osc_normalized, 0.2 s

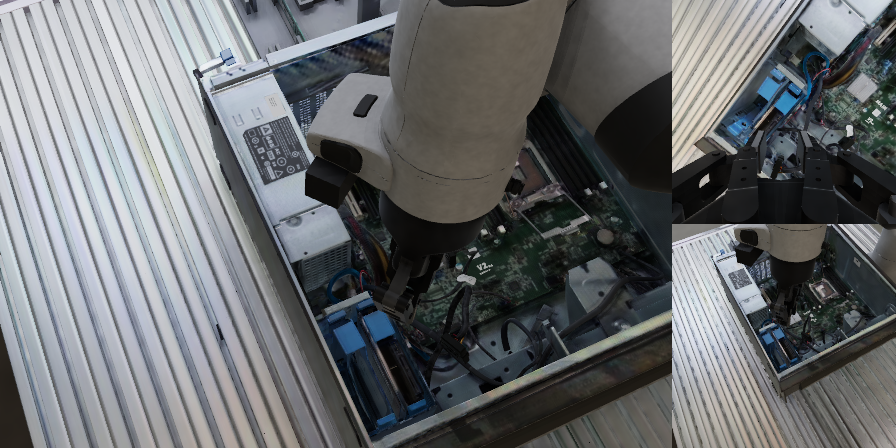R 472 16 257, 12 8 -99, -88 -44 -15, 29. Camera 673 184 891, -26 -36 -90, -80 59 0

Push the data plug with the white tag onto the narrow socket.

[-0.068, -0.036, 0.009, 0.031, -0.035, 0.203, 0.31]
